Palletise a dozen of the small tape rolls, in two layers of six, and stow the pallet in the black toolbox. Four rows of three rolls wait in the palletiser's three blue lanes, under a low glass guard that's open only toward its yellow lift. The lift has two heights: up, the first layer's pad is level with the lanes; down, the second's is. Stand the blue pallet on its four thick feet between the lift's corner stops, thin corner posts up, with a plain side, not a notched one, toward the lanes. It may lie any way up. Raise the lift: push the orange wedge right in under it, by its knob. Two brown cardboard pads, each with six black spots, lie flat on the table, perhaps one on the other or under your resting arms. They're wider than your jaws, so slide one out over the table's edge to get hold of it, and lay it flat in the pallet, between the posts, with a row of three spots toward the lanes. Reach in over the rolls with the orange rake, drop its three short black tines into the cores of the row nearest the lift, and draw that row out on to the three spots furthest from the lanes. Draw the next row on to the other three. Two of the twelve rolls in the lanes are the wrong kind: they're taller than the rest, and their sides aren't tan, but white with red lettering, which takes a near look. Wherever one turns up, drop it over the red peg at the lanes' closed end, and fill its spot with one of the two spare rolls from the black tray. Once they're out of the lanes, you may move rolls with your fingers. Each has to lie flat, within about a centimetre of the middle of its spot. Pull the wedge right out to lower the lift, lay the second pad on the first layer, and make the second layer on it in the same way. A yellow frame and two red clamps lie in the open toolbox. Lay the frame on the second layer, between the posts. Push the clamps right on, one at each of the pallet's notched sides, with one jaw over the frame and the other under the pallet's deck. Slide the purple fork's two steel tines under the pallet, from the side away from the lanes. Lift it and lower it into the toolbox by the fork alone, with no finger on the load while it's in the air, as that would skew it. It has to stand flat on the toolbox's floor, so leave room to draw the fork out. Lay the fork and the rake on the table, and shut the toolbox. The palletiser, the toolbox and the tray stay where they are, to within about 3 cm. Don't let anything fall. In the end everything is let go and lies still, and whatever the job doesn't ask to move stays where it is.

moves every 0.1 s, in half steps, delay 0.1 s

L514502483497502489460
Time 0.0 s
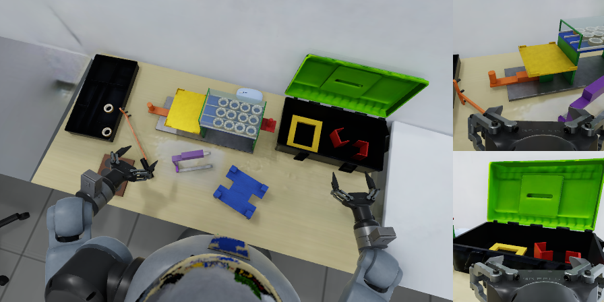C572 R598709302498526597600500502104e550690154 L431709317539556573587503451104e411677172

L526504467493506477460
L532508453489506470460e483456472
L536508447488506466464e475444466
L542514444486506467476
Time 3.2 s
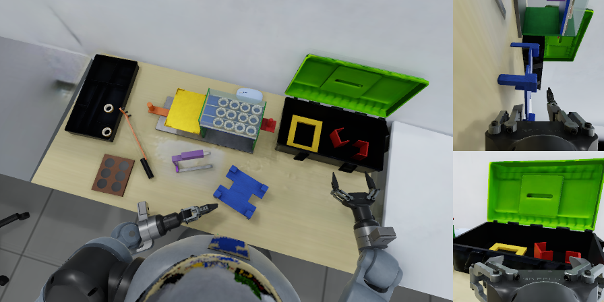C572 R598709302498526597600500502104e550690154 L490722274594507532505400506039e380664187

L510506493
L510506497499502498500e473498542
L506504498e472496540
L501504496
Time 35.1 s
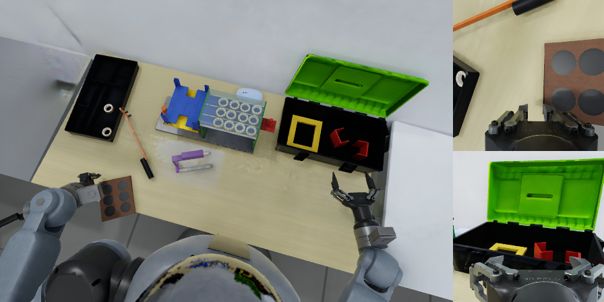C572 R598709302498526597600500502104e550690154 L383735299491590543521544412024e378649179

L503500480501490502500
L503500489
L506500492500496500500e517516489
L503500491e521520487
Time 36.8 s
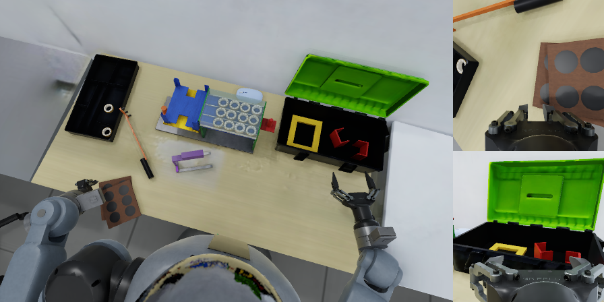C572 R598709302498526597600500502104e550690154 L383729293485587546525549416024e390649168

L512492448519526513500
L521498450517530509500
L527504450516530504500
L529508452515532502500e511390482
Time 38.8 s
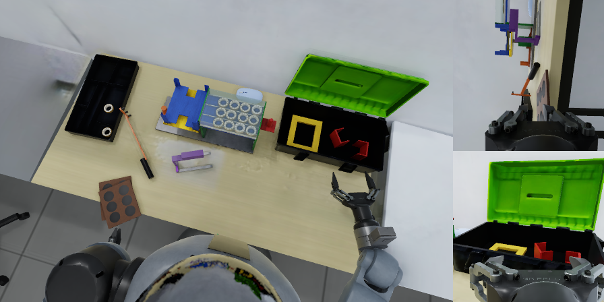C572 R598709302498526597600500502104e550690154 L406730256513508599502600492024e406638155

L506520498506498500500e469524522
L508518500
L504516501504500501500
L504512501
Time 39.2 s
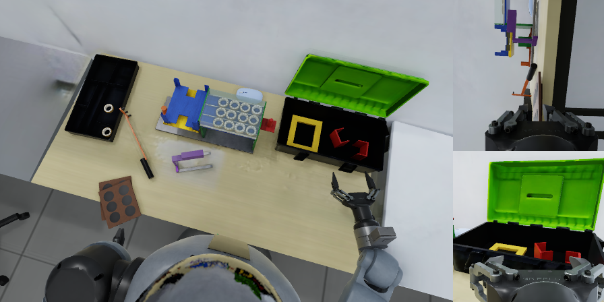C572 R598709302498526597600500502104e550690154 L407734256512504599501600496024e403644158

L507512502505500503500e486520515
L506510500e482520516
L504510501502500501500
L502504499
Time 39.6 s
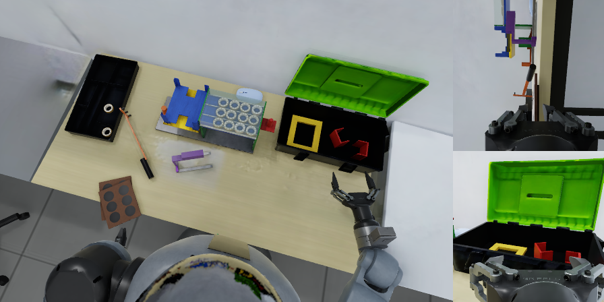C572 R598709302498526597600500502104e550690154 L408736256512501599500600499024e402647160

hold
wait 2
L501500504
L502500508
L502500520
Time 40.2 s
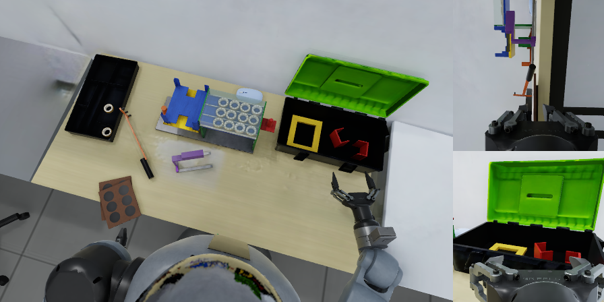C572 R598709302498526597600500502104e550690154 L408736257511501599500600499024e402648160

L502500529
L503498530e479506515
L502498527e477504515
L506498519
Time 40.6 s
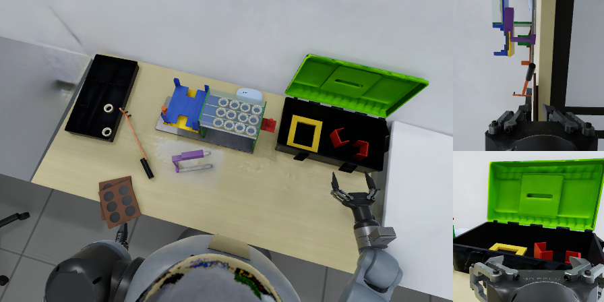C572 R598709302498526597600500502104e550690154 L408736261511501599500600500024e400649161

L505498515
L502500514
L502500514
L500498515
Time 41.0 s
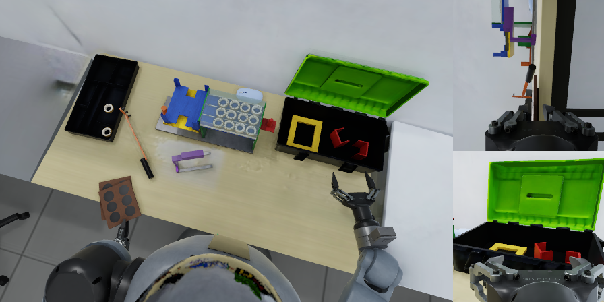C572 R598709302498526597600500502104e550690154 L409736264511501599500600499024e399650162

L500498515
L499498511e488502508
L499498504e488502508
hold
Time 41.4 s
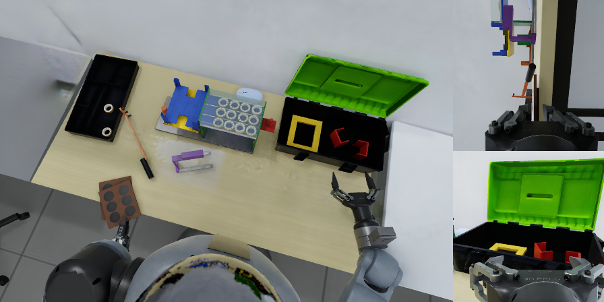C572 R598709302498526597600500502104e550690154 L409736266511501599500600499024e398650163

hold
hold
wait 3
L500500500500500500476
L500500500500500500476
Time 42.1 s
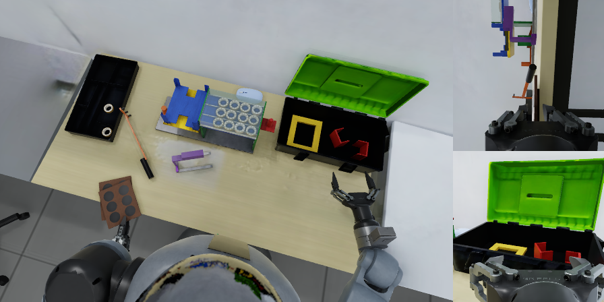C572 R598709302498526597600500502104e550690154 L409736266511500599500600500020e397650163

L500500500500500500486
hold
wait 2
L501474502
L501448502
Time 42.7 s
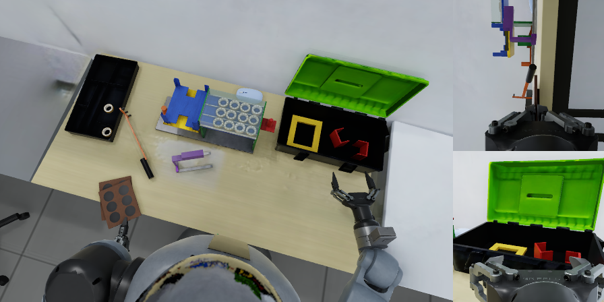C572 R598709302498526597600500502104e550690154 L409735266511500599500600500005e397648163

L508418521500504500497
L516400541502508499497
L526392559502510499497
L532398566502510499497
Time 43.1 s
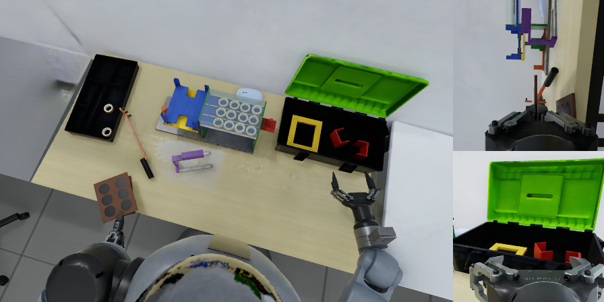C572 R598709302498526597600500502104e550690154 L411719271515501599500600499005e393636162

L535398569502510499497
L536402571502510499497
L541406575502512499497
L544412579502514499497
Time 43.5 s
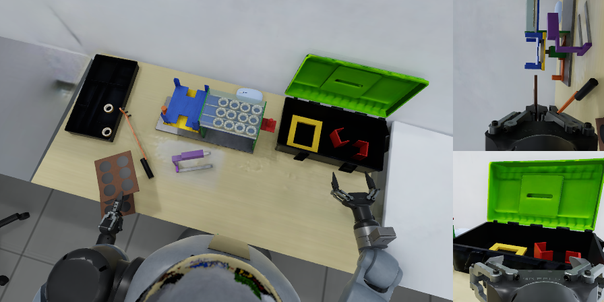C572 R598709302498526597600500502104e550690154 L418700285521501598500600499005e387624165

L540432572502512499497
L537452562502512499497
L534462557502510499497
L525472541502508499497
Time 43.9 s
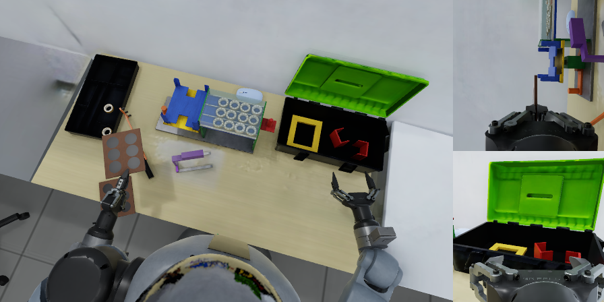C572 R598709302498526597600500502104e550690154 L425689299529501596500600499005e381622170

L527482542502508499497
L533488555500510500497
L538482564502512499497
L526486544502510499497
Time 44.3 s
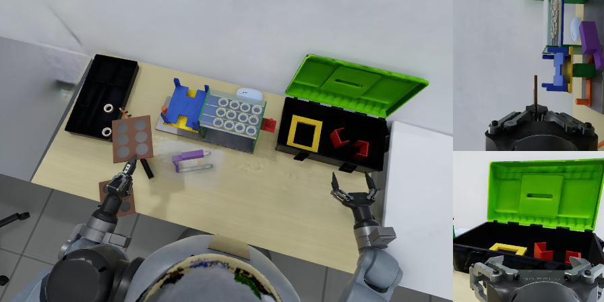C572 R598709302498526597600500502104e550690154 L432685311537501593500600499005e375628177

L527490542502510499497
L534496552500512500497
L539494561502514501497
L526496544502510501497
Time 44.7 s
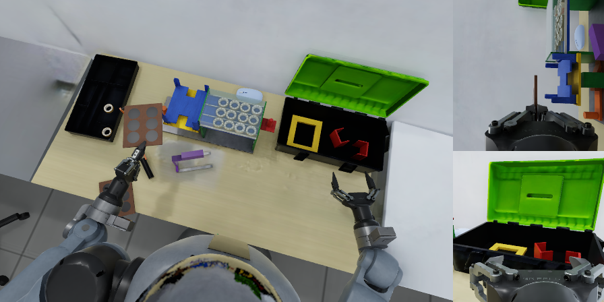C572 R598709302498526597600500502104e550690154 L438684320543501590500600499005e370634185

L527498542502510499497
L538502551500514500497
L544498558501516502497
L528500540501512502497
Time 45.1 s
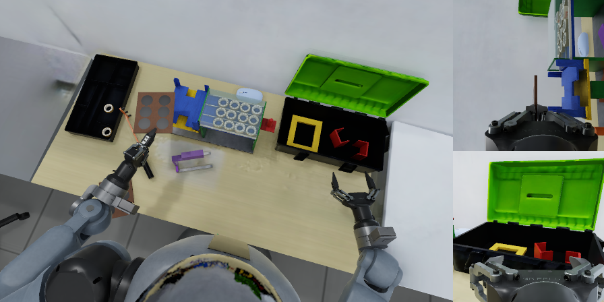C572 R598709302498526597600500502104e550690154 L446684330551500586500600500005e364641197

L532500536500514500497
L543504546500518500497
L544498549502520501497
L532502538501516502497
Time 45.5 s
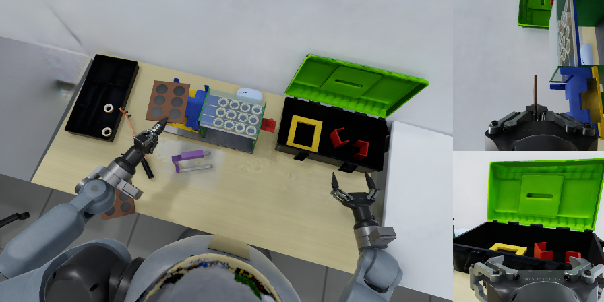C572 R598709302498526597600500502104e550690154 L454684338561500579500600500005e360646211

L521514527500510500497
L514524519500506500497
L511526516500506500497
L510518514
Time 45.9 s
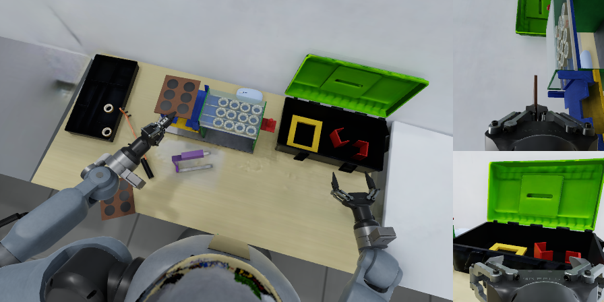C572 R598709302498526597600500502104e550690154 L459687343567500574500600500005e359648221

L507514510501504502497
L507512508
L504510507
L504510507500502500497
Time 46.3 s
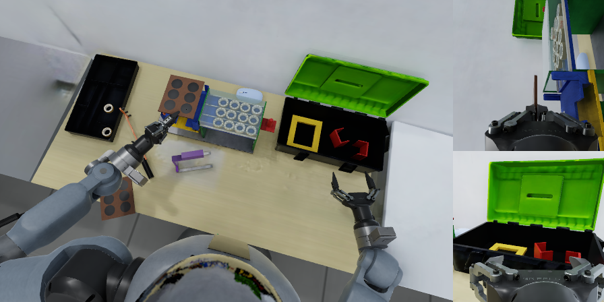C572 R598709302498526597600500502104e550690154 L461690345569500573500600500005e359650225

L504508507
L504508507500504500497
L504506505
L499502504
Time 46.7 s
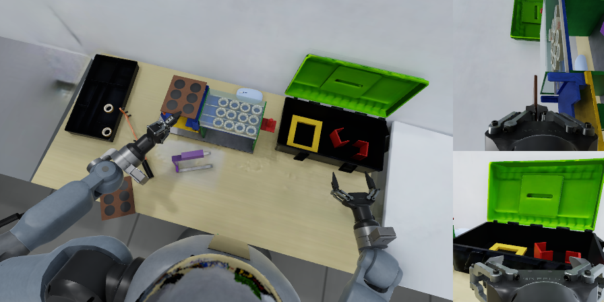C572 R598709302498526597600500502104e550690154 L462691346570500571500600499005e359652227

hold
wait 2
L500508494494500502497
L500516487489500503497
L502516493492500502497
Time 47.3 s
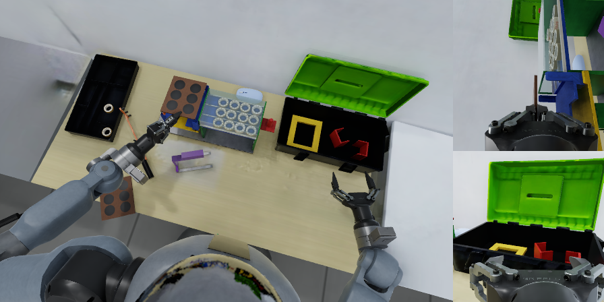C572 R598709302498526597600500502104e550690154 L462693345570504571499600495005e359651228

L503512503
L500514508504500499497
L498516507508500498497
L497524503508498498497
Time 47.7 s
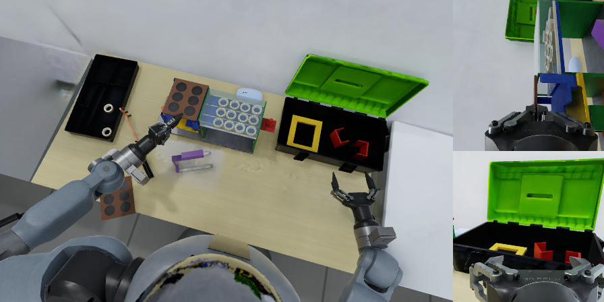C572 R598709302498526597600500502104e550690154 L463695345571502571499600497005e360653228

L496530501508498498497
L498534501
L499532502
L499520502
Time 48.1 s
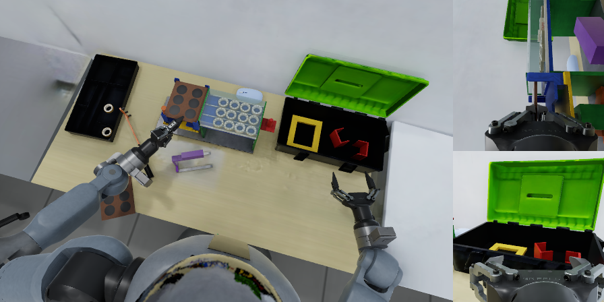C572 R598709302498526597600500502104e550690154 L462700345570499571501600501005e362658227

L498512501
L498510501
L500510500
L500514500
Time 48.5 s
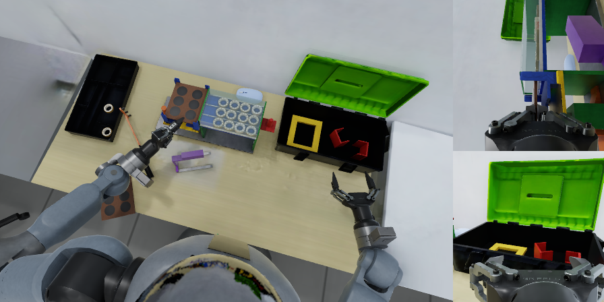C572 R598709302498526597600500502104e550690154 L462703346570499571501600501005e363661227

L501512502
L501512502
L500510500
L500506500
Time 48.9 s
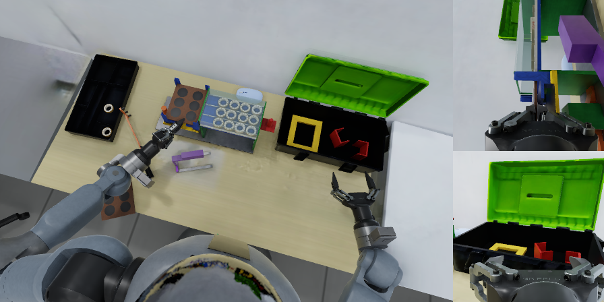C572 R598709302498526597600500502104e550690154 L462705346570499571501600501005e364662227

hold
hold
hold
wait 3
L500500500500500500514
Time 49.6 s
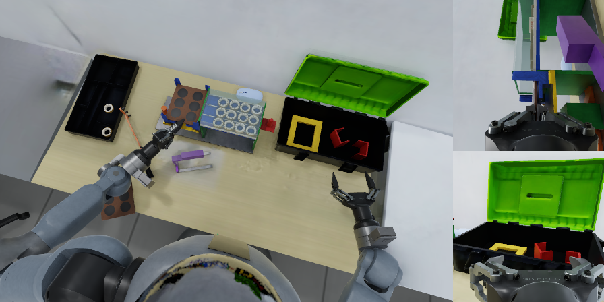C572 R598709302498526597600500502104e550690154 L462706346570499571501600501005e364663227

L500500500500500500508
L500500500500500500506
hold
hold
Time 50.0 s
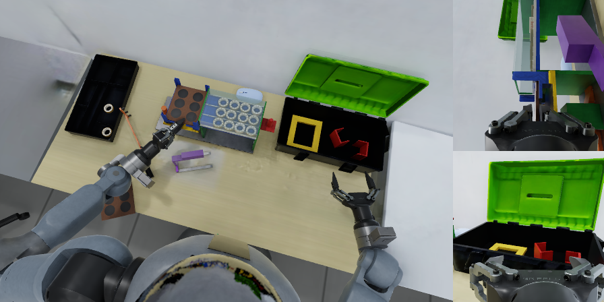C572 R598709302498526597600500502104e550690154 L462706346570499571501600501013e364662226

hold
L479502479496498495500
L456504457491496490500
L457510454491496492500
L469508467487494483500
L474510474479490473500
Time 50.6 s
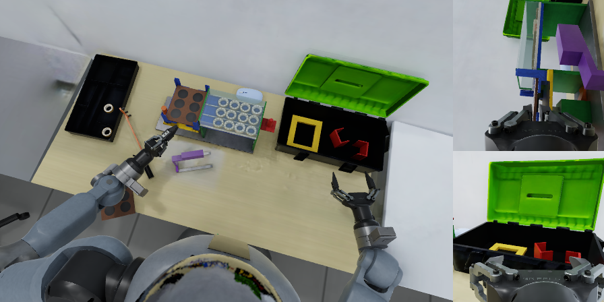C572 R598709302498526597600500502104e550690154 L455706339568497573508600496013e362657222

L476512476477488471500
L479512479477488471500
L482510480479488471500
L484510480477486471500
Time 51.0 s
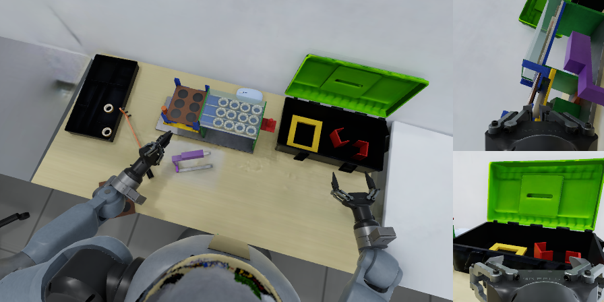C572 R598709302498526597600500502104e550690154 L450709335561496579530594482013e363657215

L484512480477486471500
L485510479479488471500
L484512480477488471500
L483512478477490471500
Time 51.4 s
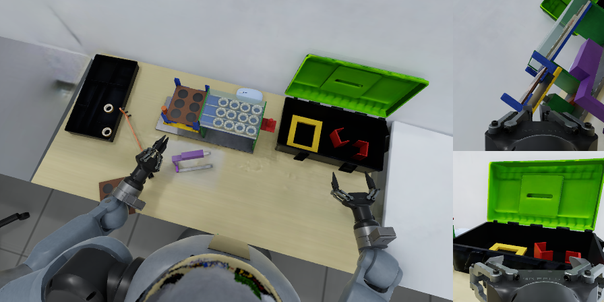C572 R598709302498526597600500502104e550690154 L446711331551497586552581471013e365657209

L483510478479490471500
L482512480477488471500e509494468
L484512480477488471500e509492468
L484508482479488471500
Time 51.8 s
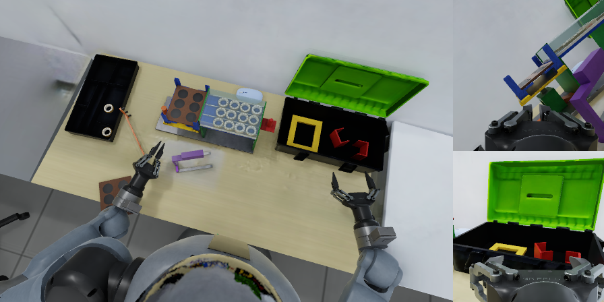C572 R598709302498526597600500502104e550690154 L442714327543502590570561465013e366655204

L484508482479488471500
L484510480477488471500
L485510479477488471500
L485508479479488471500
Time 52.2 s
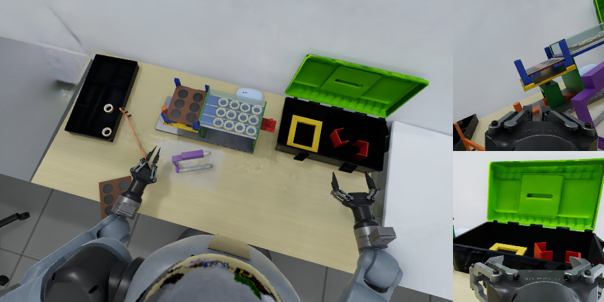C572 R598709302498526597600500502104e550690154 L438716324535509593585538464013e366652200

L486508481479488471500
L486508481479490471500e501478481
L486508481479490471500e502478479
L482508480477488471500
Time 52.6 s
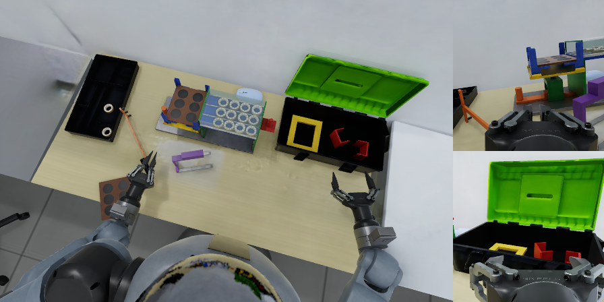C572 R598709302498526597600500502104e550690154 L434718320530517594594512468013e366647198

L485508479479488471500
L488506481479488471500e504476478
L486510481477490471500e508476472
L482508482479488471500
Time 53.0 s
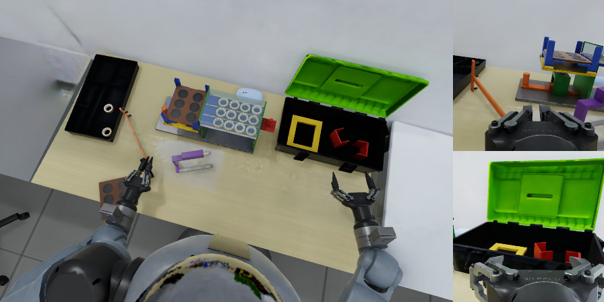C572 R598709302498526597600500502104e550690154 L430721316525527593596486478013e365642195

L482508482479488473500
L485508479479490471500
L486508481479490471500e510474472
L486510481477488473500e515478466
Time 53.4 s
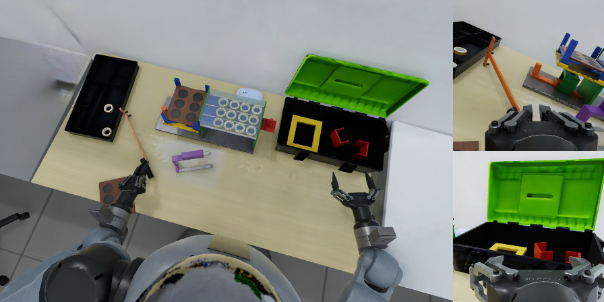C572 R598709302498526597600500502104e550690154 L426723312524536590592462491013e365636192

L482508482477488471500
L486506481479490471500
L490504488489494484500
L493504490490494486500
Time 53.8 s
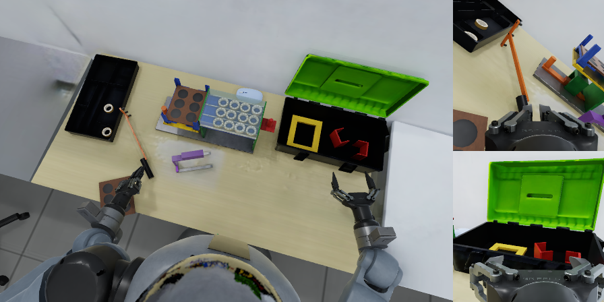C572 R598709302498526597600500502104e550690154 L423725309525545586583444505013e367631188

L490506488486492481500
L490504488487494483500
L496502493493498492500
L496502495494498493500e507496488
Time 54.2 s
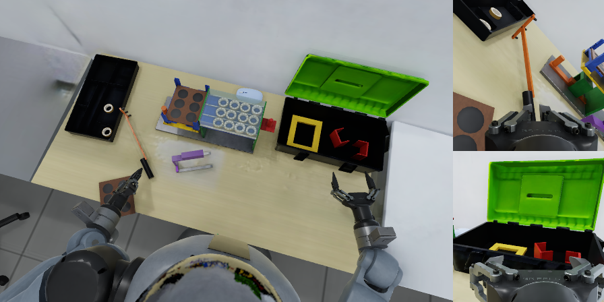C572 R598709302498526597600500502104e550690154 L421726307526549583576436514013e367628187

L495504491490496488500e509494487
L493502492490494486500
L493504492490494488500
L496502493493496490500
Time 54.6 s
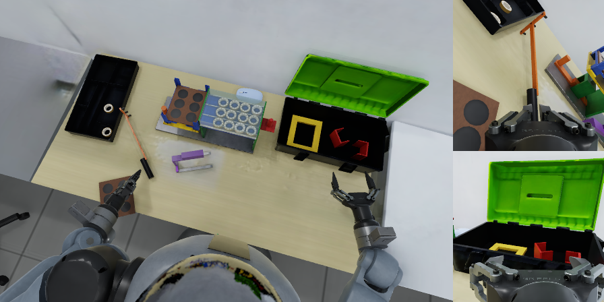C572 R598709302498526597600500502104e550690154 L420727306527552581570432521013e368627185

L498500494496498495500
hold
hold
hold
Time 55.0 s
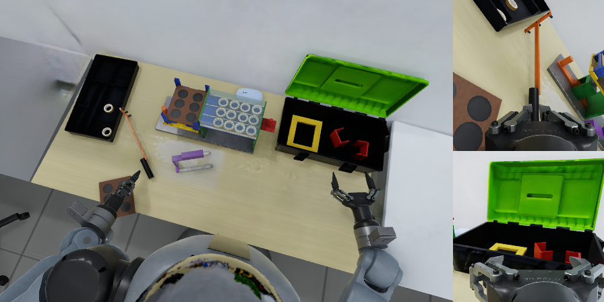C572 R598709302498526597600500502104e550690154 L419727305527553580567430524013e369626185

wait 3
L502508512500500500517
L503516524500500500517
L507518529500500500512
L508518527
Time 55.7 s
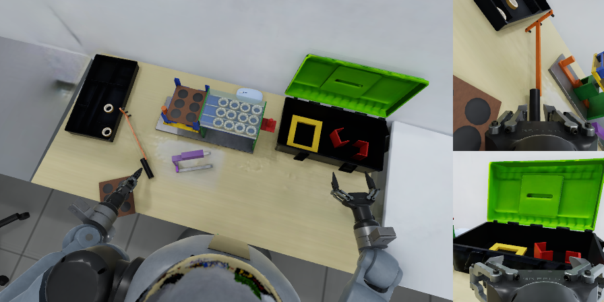C572 R598709302498526597600500502104e550690154 L420729307527554580567430524028e368629186

L509514522
L508512519
L505510515
L504508513
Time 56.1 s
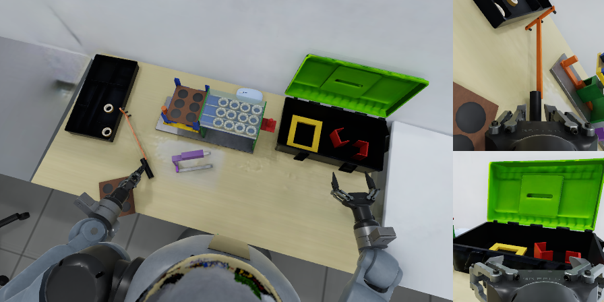C572 R598709302498526597600500502104e550690154 L421732312527554580567430524029e366634190

L503506511
L503506511
L503508511
L503508510
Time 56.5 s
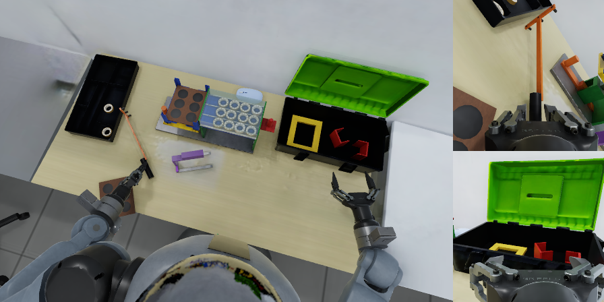C572 R598709302498526597600500502104e550690154 L422733314527554580567430524029e366637192

L502504506
hold
hold
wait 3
L500500500500500500471
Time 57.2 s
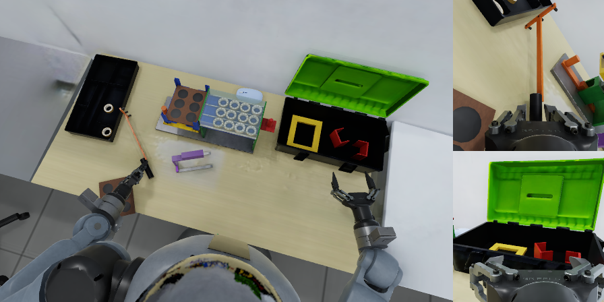C572 R598709302498526597600500502104e550690154 L422734315527554580567430524029e365638193

L500500500500500500471
L500500500500500500482
L500500500500500500482
L500500500500500500482
L500480500
L500458500
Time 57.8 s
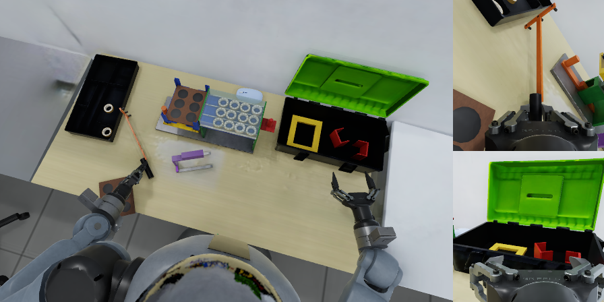C572 R598709302498526597600500502104e550690154 L422734315527554580567430524020e365637193

L502438514509512508490
L500432527514522519490
L496448535518526524490
L498464534518528524490
